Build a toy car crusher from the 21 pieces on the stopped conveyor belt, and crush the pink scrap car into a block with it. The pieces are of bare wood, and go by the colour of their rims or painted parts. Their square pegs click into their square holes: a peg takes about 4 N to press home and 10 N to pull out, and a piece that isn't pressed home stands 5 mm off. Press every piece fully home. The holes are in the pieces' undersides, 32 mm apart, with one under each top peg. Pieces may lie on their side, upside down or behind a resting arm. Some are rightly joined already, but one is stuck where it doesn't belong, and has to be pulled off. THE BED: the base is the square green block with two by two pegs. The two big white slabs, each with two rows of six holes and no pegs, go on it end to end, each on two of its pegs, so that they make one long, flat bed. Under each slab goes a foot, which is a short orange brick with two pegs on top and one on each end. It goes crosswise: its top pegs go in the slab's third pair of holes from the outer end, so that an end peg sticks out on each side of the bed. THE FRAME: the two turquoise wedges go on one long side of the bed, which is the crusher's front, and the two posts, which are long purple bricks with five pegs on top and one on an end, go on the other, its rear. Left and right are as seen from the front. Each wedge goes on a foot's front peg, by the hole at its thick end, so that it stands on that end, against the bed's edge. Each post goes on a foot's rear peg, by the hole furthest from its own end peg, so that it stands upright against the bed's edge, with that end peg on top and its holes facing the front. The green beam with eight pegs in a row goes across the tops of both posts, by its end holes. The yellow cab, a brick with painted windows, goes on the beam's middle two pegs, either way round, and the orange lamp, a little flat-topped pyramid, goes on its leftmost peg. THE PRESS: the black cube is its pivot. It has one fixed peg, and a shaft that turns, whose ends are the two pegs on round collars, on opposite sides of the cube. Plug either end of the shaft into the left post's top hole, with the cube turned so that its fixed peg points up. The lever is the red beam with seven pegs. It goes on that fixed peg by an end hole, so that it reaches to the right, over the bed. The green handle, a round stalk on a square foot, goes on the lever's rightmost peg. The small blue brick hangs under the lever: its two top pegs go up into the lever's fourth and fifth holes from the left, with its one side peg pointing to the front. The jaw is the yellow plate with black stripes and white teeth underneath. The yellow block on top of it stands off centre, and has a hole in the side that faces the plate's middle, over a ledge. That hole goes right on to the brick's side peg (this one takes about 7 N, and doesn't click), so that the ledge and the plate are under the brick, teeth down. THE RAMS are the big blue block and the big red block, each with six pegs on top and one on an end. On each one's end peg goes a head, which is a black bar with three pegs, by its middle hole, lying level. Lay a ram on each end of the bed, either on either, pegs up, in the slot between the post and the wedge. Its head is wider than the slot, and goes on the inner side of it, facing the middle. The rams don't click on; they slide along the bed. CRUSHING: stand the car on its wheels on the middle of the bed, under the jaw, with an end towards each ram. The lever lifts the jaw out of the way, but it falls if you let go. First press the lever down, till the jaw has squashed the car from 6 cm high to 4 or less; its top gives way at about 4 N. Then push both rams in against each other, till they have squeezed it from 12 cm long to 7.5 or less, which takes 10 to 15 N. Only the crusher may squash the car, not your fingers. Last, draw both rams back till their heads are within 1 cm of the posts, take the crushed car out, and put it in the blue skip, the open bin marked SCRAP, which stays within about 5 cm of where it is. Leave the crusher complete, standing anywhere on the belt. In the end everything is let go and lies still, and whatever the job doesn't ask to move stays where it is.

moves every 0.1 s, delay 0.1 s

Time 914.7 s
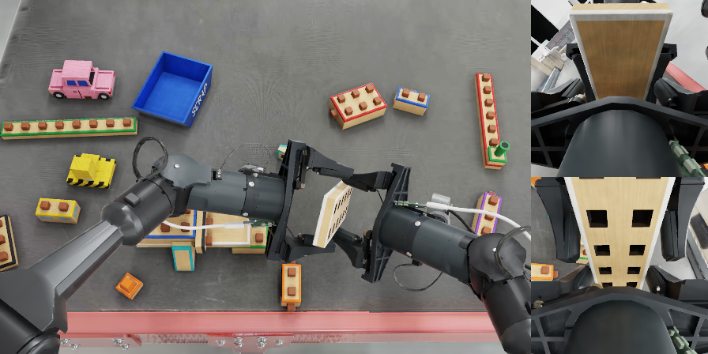C563 R531667327434549557521438576063 L532659320596526498481562424085

hold
hold
L500500501500500500460
L500500501500500500460
L500501501500500500460
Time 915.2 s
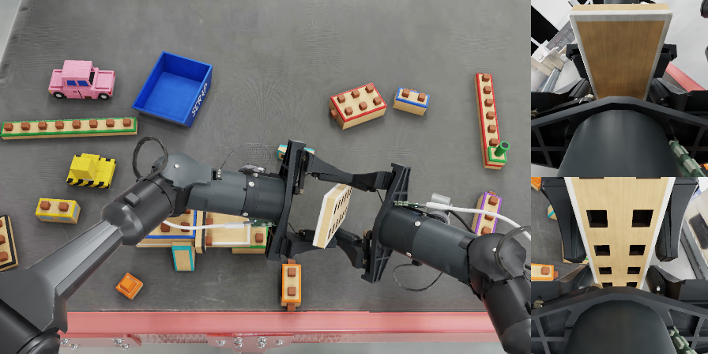C563 R531667327434549557521439576063 L532659320596526497481562424067

L499500501500500500460
L499500501500500500460
L500500502500500500460
R500500500500499499515 L500500501
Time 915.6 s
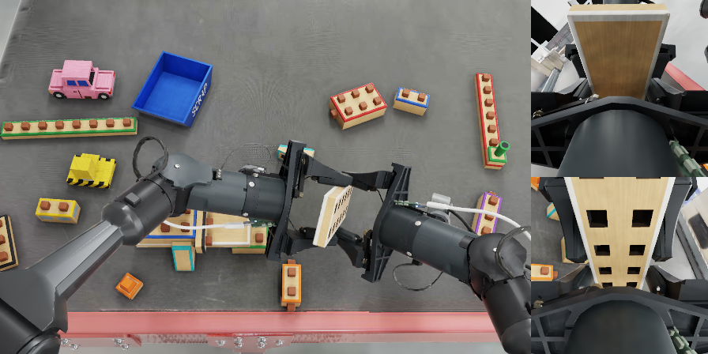C563 R531667327434549558521439576063 L532659320596526497481562424063

R500501500500499499515 L499500501
R500500500500499500512
hold
hold
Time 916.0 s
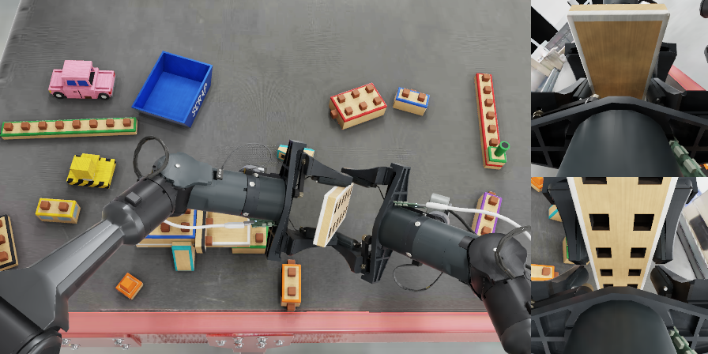C563 R531667327433549556520439576076 L532659320596526497481562424063

hold
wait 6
R504498497
R507495493
R511490488
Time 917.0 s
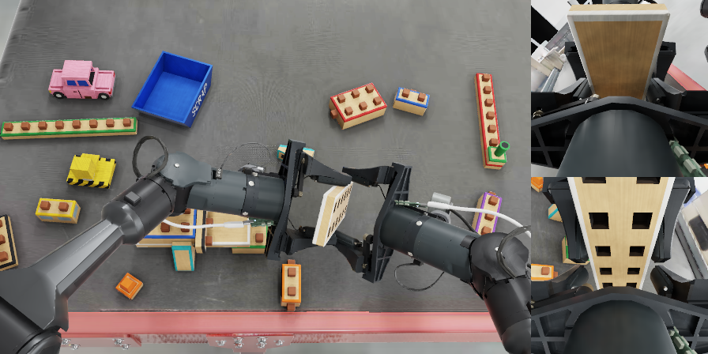C563 R532666327434548557521439576076 L532659321596526497481562424063

R513484484
R513483483
R511485484
R508490487
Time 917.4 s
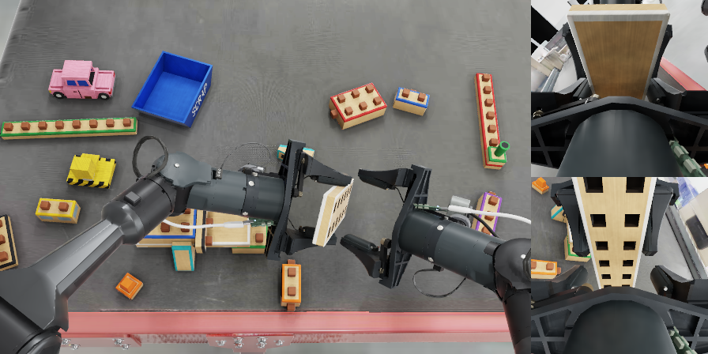C563 R536661324433548557521438576076 L532659321596526497481562424063

R506494490
R505496492
R504497495
R502498497
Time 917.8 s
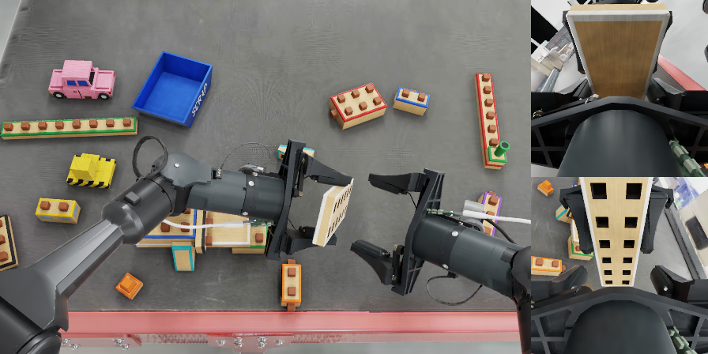C563 R539659321433548556520439576076 L532659321596526497481562424063

hold
hold
hold
hold
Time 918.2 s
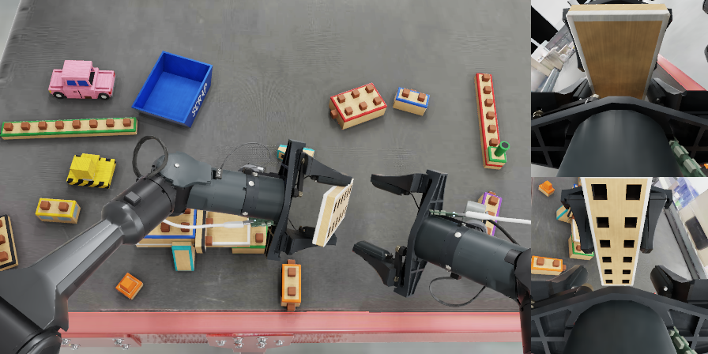C563 R539659320433548556520438576076 L532659321596526497481562424063

hold
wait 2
R499500495502499498500 L497501494503501501490
R498499491504499496500 L495501488506502503490
R498500487506499494500 L492504482510504504490
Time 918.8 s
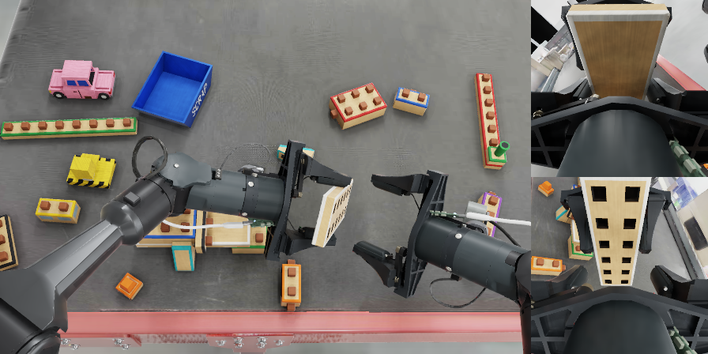C563 R539658320434548557520437575076 L531659320596527497480562424063

R498502485507498492500 L492507479513506505490
R499503486509498490500 L492512478517508507490
R500504487510497489500 L492515478519509508490
R502504489511497487500 L493517479521510508490
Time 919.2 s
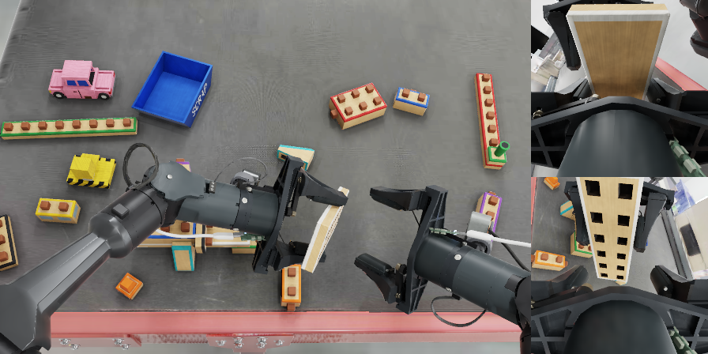C563 R538657313436548560511428569076 L528661312594535493469572438063

R505505491512498485500 L493518481521510508490
R507505494512498484500 L493519484521510507490
R508506496512499484500 L493520487521510507490
R509506498511499484500 L493521490522510507490
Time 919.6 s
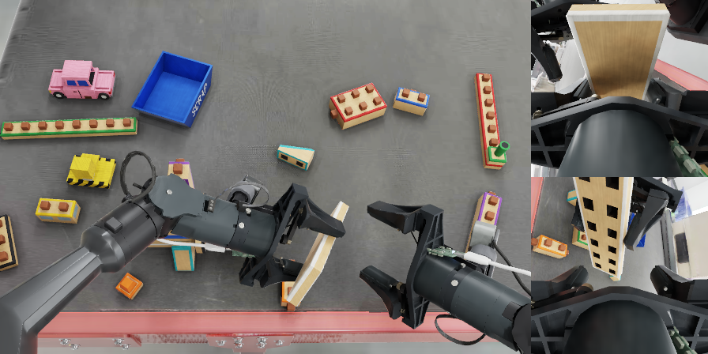C563 R539657310440548563498419559076 L526664306590543489457579457063

R511506500511499483500 L494521491522510507490
R512505502510498483500 L494521493522510507490
R513506503510499482500 L494521495522510507490
R515507504510499482500 L494521498522510507490
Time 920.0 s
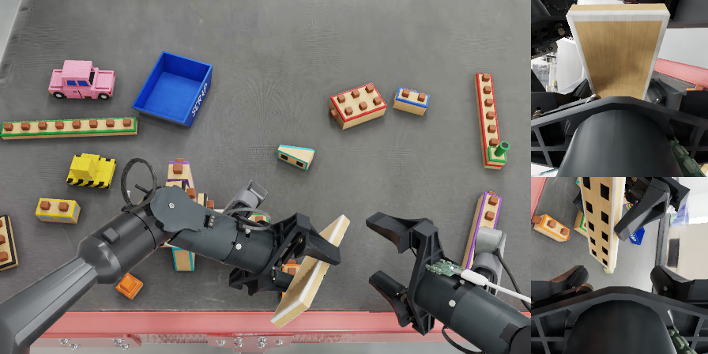C563 R541658307445549567480414546076 L523669300584553486446583485063

R516507506510499482500 L494522499522510507490
R516507507509499481500 L494522501522511507490
R518506508509499481500 L494522502522511507490
R519506509509500480500 L494522503522511507490
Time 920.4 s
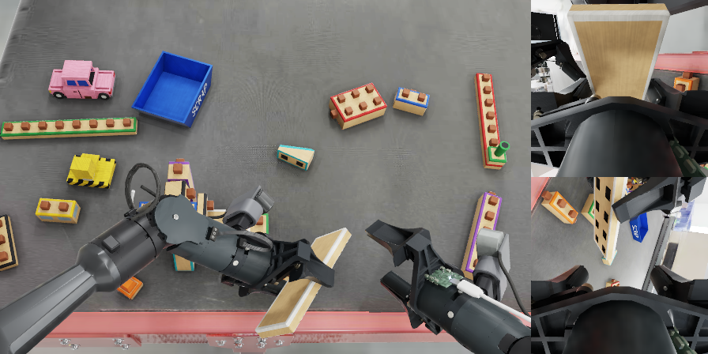C563 R543659307449551570464414537076 L520673298579560486440580507063

R519506509509499480500 L494521503522512506490
R520507510508499480500 L494521504522512506490
R520507511508498480500 L494521505522513506490
R522507512507499479500 L494520507522513506490
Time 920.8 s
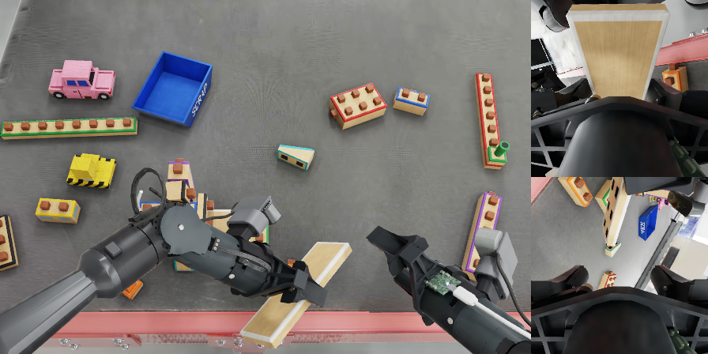C563 R546661307455554571447420527076 L517678296572568485439572533063

R523508513507499479500 L494520508523513506490
R525508515506499479500 L495520509523513506490
R524509516506498478500 L496520510523514506490
R525510517505498478500 L496519512522514506490
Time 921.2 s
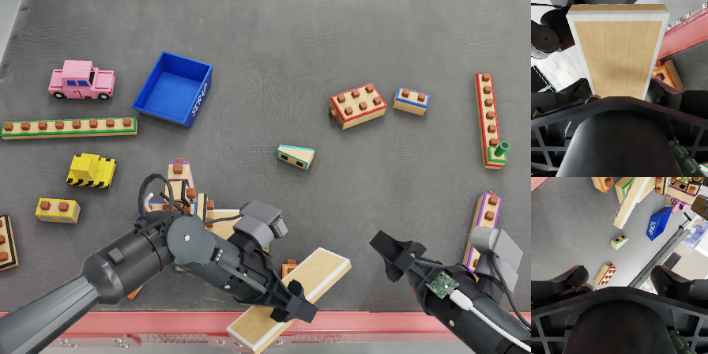C563 R551663308461557572431430518076 L515681295565575486442560556063

R526510518504498478500 L497519514522514505490
R525511518503497478500 L498518515522514505490
R526511519502497478500 L499518516523515505490
R526510520502496477500 L500518517523515505490
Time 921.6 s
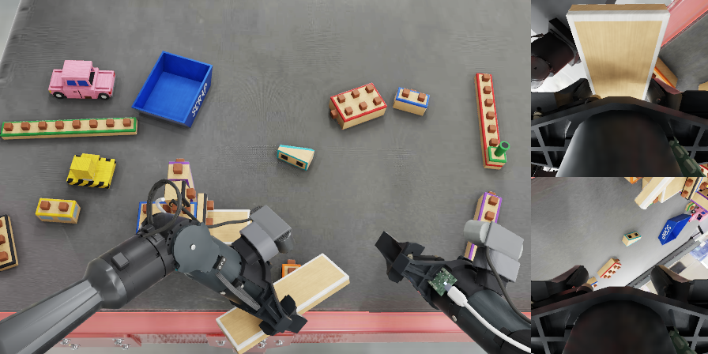C563 R555666311469562572417445511076 L512685295557581489452545575063

R526509521502495477500 L500518519523515505490
R526508522502494477500 L502518520522516505490
R526506524502494477500 L503518521522516506490
R526506525502493477500 L504518523522517506490
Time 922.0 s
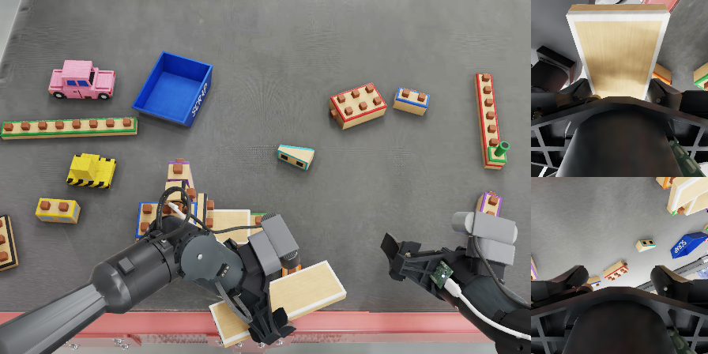C563 R560671314475569568407463504076 L510688296550586493465528590063

R525506526501493478500 L505517523522517505490
R524507527500492479500 L506517524522517505490
R523507529500491479500 L508516525522518505490
R521507530500491481500 L510515526521517505490
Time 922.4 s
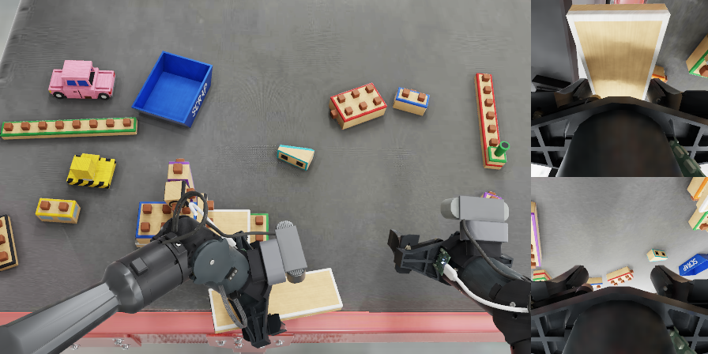C563 R565675320482576562402482494076 L509692299542591497486509599063

R519506530500492484500 L512514526520515504490
R517504527501494486500 L512513525518512503490
R515502524502495489500 L512511523515510501490
R513499522502497491500 L512509522513507500490
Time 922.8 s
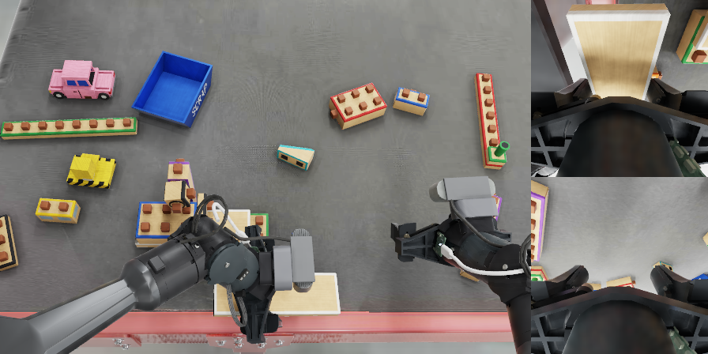C563 R567679325484581557401490487076 L510694301537593501499499600063

R512498520503497492500 L513508521512506499490
R512498519503498492500 L513507521511505499490
R512499518503498492500 L513507520511505499490
R512498518503499493500 L513507520511505500490
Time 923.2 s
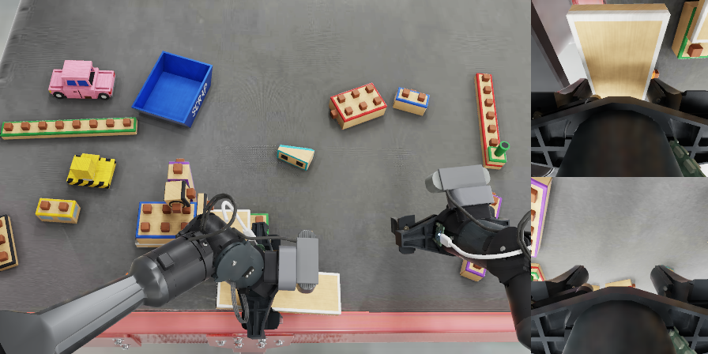C563 R568680329484583554402492483076 L511696303536593502505496600063

R511498516503499493500 L512507519511504499490
R510496514504499493500 L510506518510503499490
R510496511505499493500 L509505516509502498490
R509495510505499493500 L509504516509502498490
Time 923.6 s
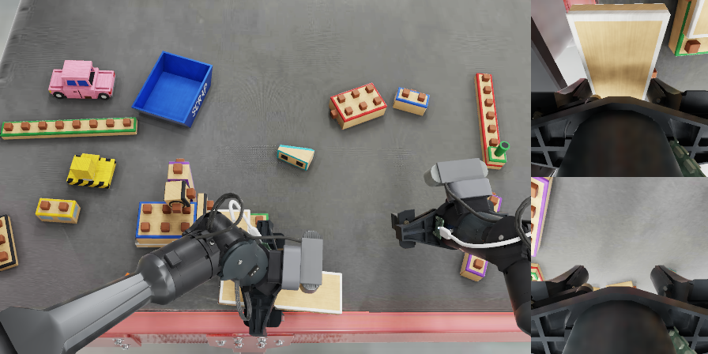C563 R569681331484584552402492483076 L512696304535594503507494600063

R509495510505499494500 L509504516509502498490
R509495510505500494500 L509504516509502498490
R509495510505500494500 L509504516509501498490
R508494510505500494500 L509504515509501498490
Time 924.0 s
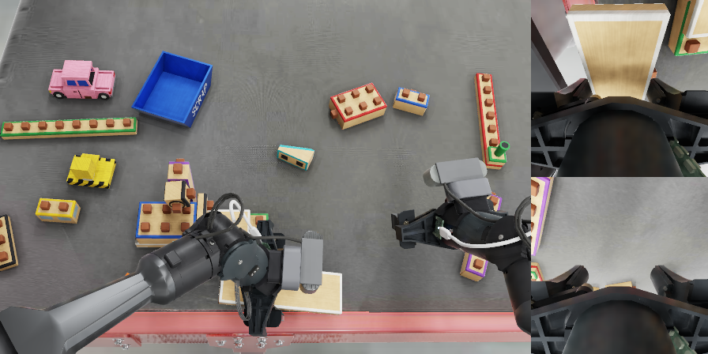C563 R569681331484584552402493482076 L512696304535594503508494599063

R509494510505500494500 L509504515509501498490
R509494510505500494500 L509504516508502498490
R509495509505500494500 L509503516508501498490
R509495509505501495500 L509503516508501498490
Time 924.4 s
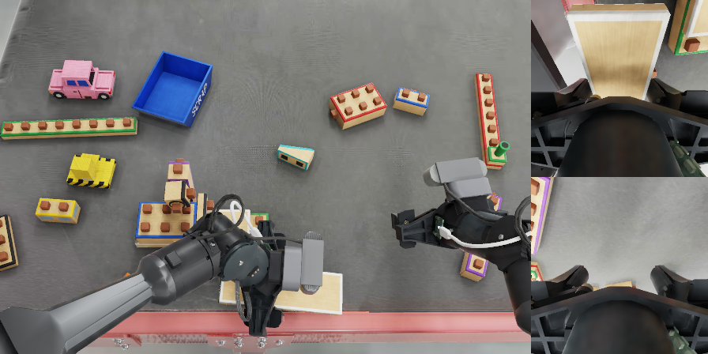C563 R569681331484584552402493482076 L512696304535594504508493599063

R509495509505501495500 L508504515508501498490
R509495509505500494500 L508504515508501498490
R509495509505500495500 L507504515508501498490
R509495509505500495500 L507504515508501498490
R508495509505500495500 L508504515508501498490
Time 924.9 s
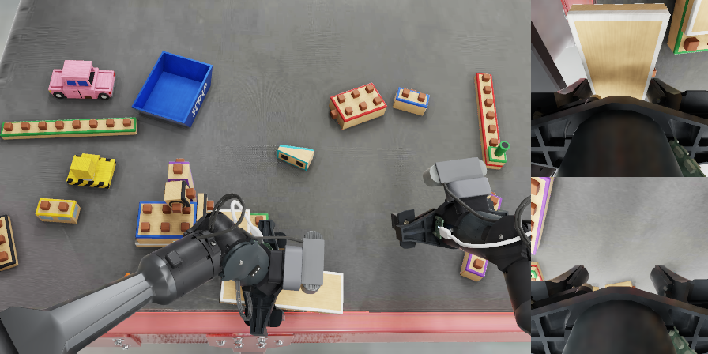C563 R569681331484584552402493481076 L512696305535594504508493599063

R508495509505501495500 L508504515508501498490
R508495509505501495500 L507504515508501498490
R508495509505501495500 L507504515508501498490
R509495509505501495500 L507504515508501498490
R509495509505501495500 L508504515508501498490
R509495509505501495500 L508504515508501498490
R509495509505501495500 L507504513507501498490
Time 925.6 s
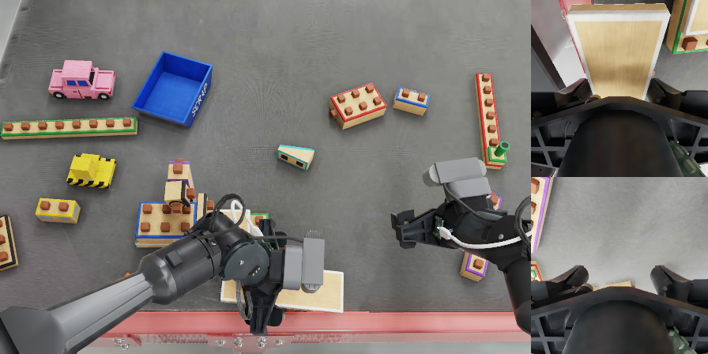C563 R569681331484584552402494481076 L512696305535594505508492599063

R509495509505501495500 L507503512506501498490
R507496507504501495500 L506503512506501498490
R507497506503500496500 L506503511506501498490
R507497506503500496500 L506503511506500498490
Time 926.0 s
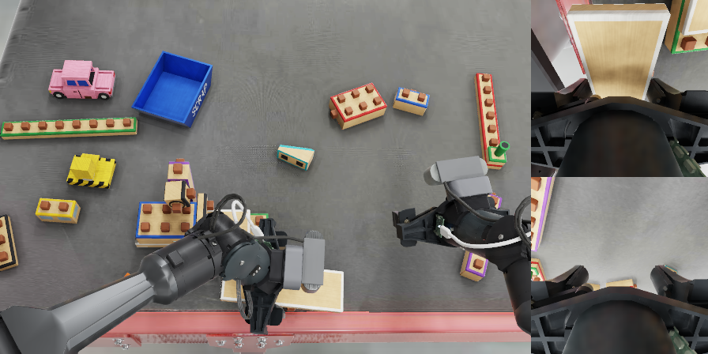C563 R569681332485583554402495482076 L512697305535594505509491599063

R506497506503500496500 L506503511506500498490
R505497506503500496500 L506503511506500498490
R505497506503500496500 L506503511506500498490
R506497506503501496500 L506503511506500498490
R506497506503501496500 L506503511506501499490
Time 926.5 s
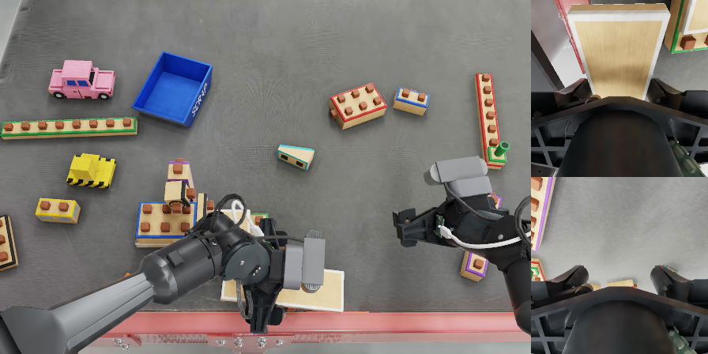C563 R569681332486583554402495481076 L513697306535594505509491599063

R506496506503500496500 L506503511506501499490
R506496507503500496500 L506503511506500498490
R506496507503500496500 L506502510506500498490
R506496506503500497500 L506502510506500498490
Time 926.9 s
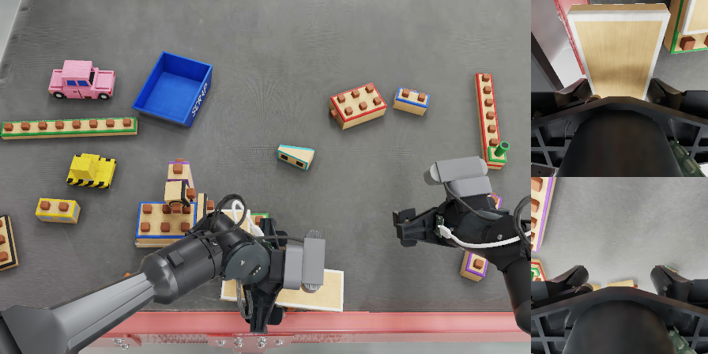C563 R569681332486583553402495482076 L512697306535594505509491599063

R506496506503500496500 L506502510506500498490
R506497506503500496500 L506502510506500498490
R505497506503500497500 L506502511506500498490
R506496506503500496500 L506502511505500498490
R505496506503500496500 L505502509504500498490
R505497506503500497500 L505502508504500499490
R506497506503500496500 L505502508504500499490
